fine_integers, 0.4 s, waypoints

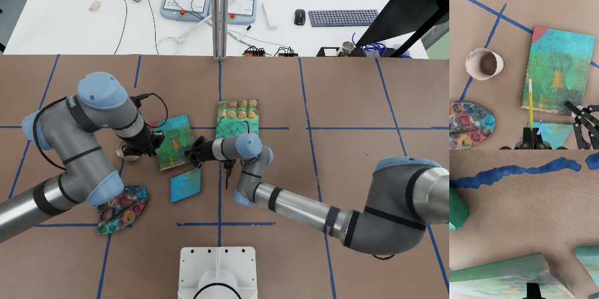R 465 122 34, 14 74 -66, -98 18 0, 0. L 423 221 172, -7 -3 -100, 44 -90 0, 5. Camera 194 -4 829, 34 -2 -94, -1 -100 2
46536,12249,3425,-15331,18470,6893,0,42345,22089,17220,30452,7026,-1190,476

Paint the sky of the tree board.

46441,12150,3057,-15400,18553,6849,17,30556,29540,14017,31478,-2744,-1470,5
